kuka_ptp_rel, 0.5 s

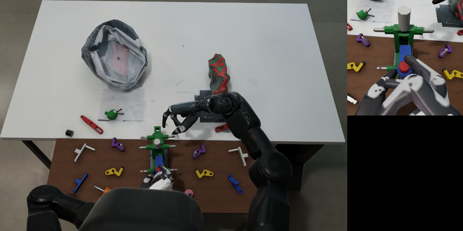R joints -75 -26 56 45 24 -14 55, 485 -8 186, -74 62 -26, 65 76 0, 32, tips -75 87 152, -81 139 161, -83 101 130, -110 121 131, -96 103 84. L joints -46 29 -81 -43 120 -6 -59, 358 16 140, 71 6 -70, 11 -99 2, 22, tips 65 98 154, 69 143 159, 74 111 130, 101 133 132, 88 112 84. Camera 28 -40 1102, 49 2 -87, 5 -100 1

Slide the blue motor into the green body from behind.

R: GRIP(38.9)
L: PTP_REL {A1 1.12, A2 -0.46, A3 -0.66, A4 1.14, A5 2.90, A6 0.32, A7 0.36}
L: GRIP(0.0)
